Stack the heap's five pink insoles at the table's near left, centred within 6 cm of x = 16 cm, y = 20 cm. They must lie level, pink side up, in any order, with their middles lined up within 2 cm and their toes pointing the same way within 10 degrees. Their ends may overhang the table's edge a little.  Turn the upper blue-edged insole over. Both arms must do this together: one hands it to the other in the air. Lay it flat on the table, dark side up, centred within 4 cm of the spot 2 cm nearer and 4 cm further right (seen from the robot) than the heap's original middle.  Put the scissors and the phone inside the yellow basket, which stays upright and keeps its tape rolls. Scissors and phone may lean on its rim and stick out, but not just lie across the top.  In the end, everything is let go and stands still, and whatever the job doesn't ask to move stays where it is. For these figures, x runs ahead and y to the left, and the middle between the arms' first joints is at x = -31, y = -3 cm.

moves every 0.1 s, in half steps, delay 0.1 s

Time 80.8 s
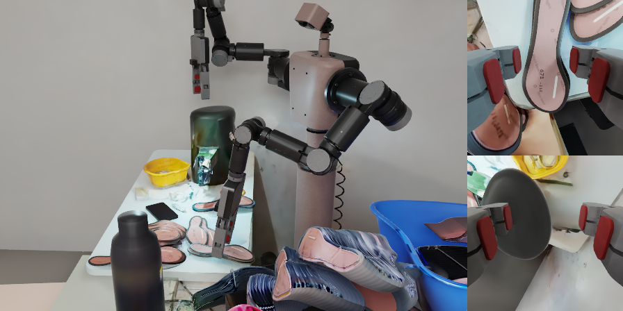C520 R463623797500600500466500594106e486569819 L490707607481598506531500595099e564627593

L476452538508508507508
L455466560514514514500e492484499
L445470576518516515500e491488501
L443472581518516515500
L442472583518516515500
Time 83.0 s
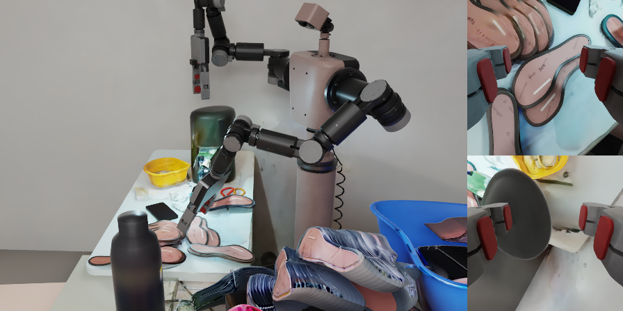C520 R463623797500600500466500594106e486569819 L463705640464584541557485581106e560623599

L501534496
L504530499
L508526503
L520512509505500493500
L531498515507502488500e492486497
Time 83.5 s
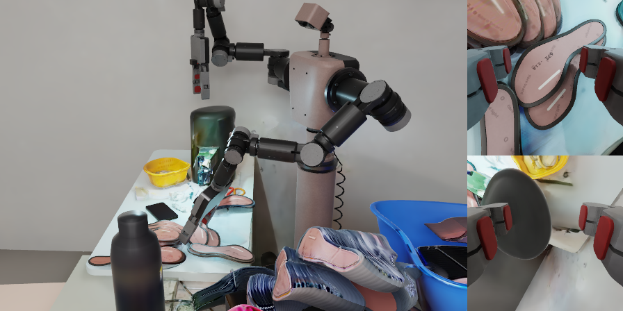C520 R463623797500600500466500594106e486569819 L466713640467584542556482581106e560624599

L531492514506502489500
L531490514508500490500
L534494512509500488500
L533494510509502488500
L533494510503502491500
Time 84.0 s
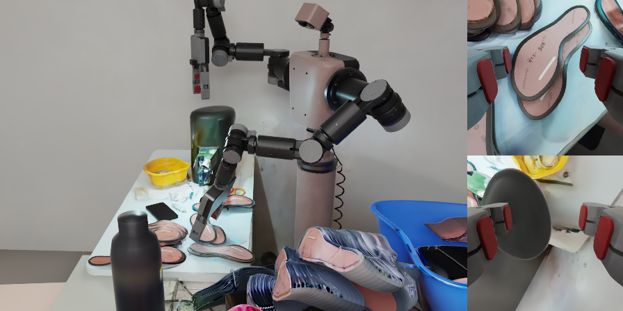C520 R463623797500600500466500594106e486569819 L475711644477584549555470578106e559622599

L535496510498502489500
L536500511495504490500
L538498512493504489500
L519480505494504493500
L504462499495504496500
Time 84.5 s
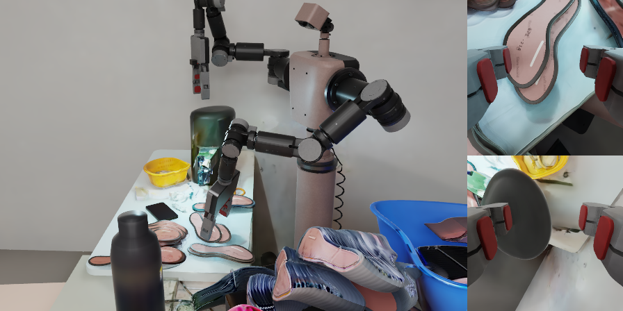C520 R463623797500600500466500594106e486569819 L484709646486588546554468578106e558620599

L497462486489510502487
L490464475478514509487
L491470467470520512500
L490472464467526516505
L493490472475520510500
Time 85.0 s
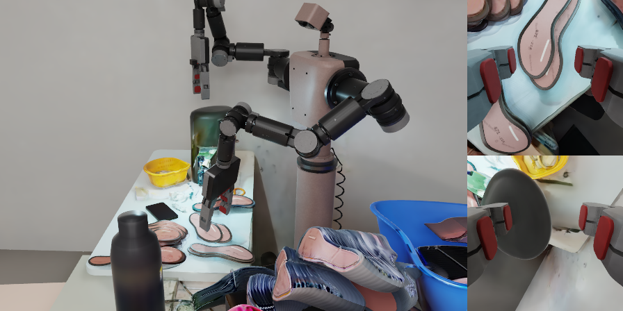C520 R463623797500600500466500594106e486569819 L482700639485595528568489573090e556616600

L495506483483512506500
L498520493492506504500
L501532498
L503520499
L503504499
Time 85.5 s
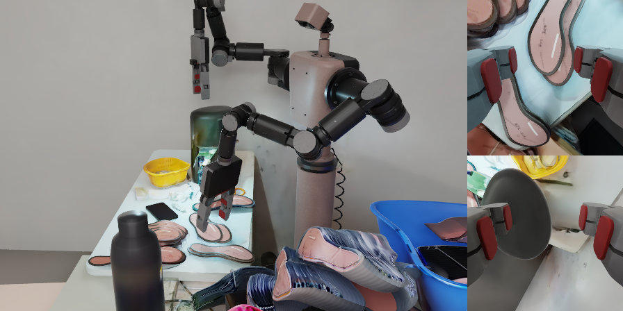C520 R463623797500600500466500594106e486569819 L482704638484596522572496569093e556617601

hold
hold
hold
hold
hold
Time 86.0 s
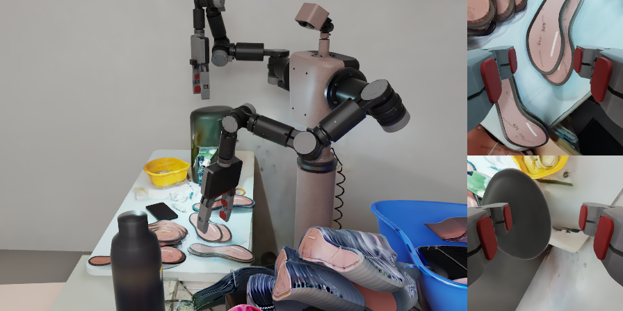C520 R463623797500600500466500594106e486569819 L482704637484596522572496569090e556617601

L500500500498500499505
hold
hold
hold
hold
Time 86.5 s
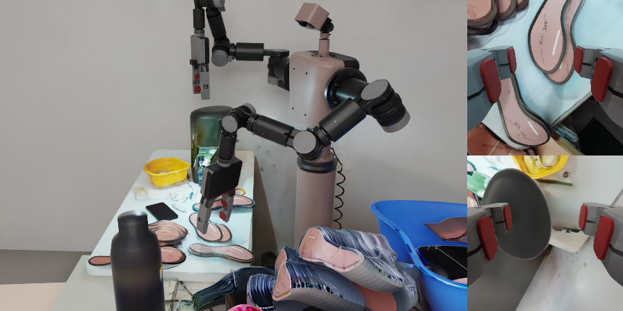C520 R463623797500600500466500594106e486569819 L482704637484596521572497569093e556617601

hold
hold
hold
hold
hold
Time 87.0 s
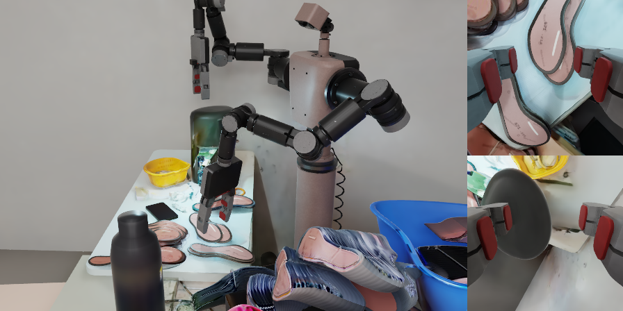C520 R463623797500600500466500594106e486569819 L482704637484596521572497569092e556617602

hold
hold
hold
hold
hold
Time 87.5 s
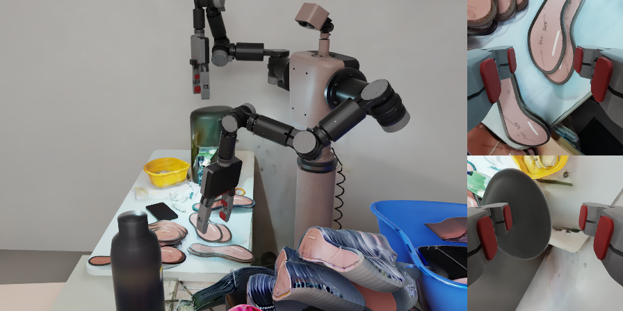C520 R463623797500600500466500594106e486569819 L482704637484596521572497569092e556617602

hold
hold
hold
hold
hold
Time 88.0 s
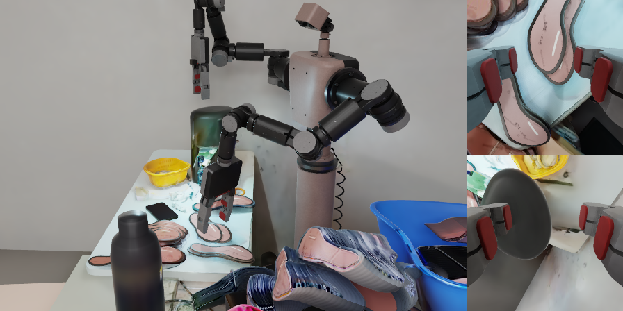C520 R463623797500600500466500594106e486569819 L482704637484596521572497569093e556617602

hold
hold
hold
hold
hold
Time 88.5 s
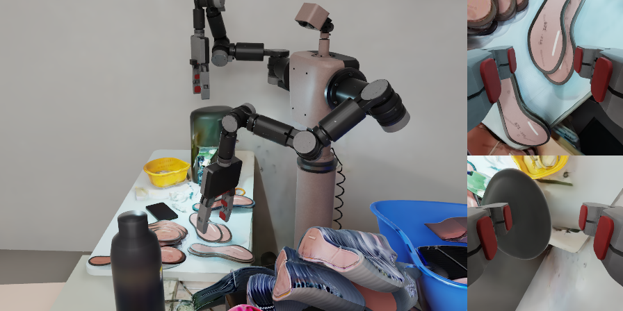C520 R463623797500600500466500594106e486569819 L482704637484596521572497569091e556617602

hold
hold
hold
hold
hold
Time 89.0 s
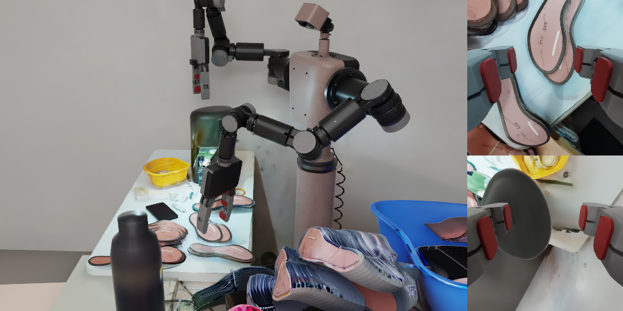C520 R463623797500600500466500594106e486569819 L482704637484596521572497569093e556617602

hold
hold
hold
hold
hold
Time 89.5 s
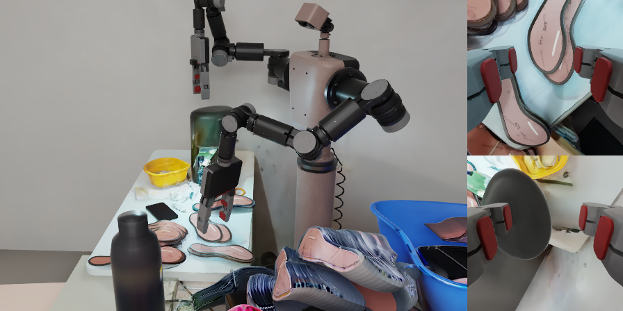C520 R463623797500600500466500594106e486569819 L482704637484596521572497569092e556617602

hold
hold
hold
hold
hold
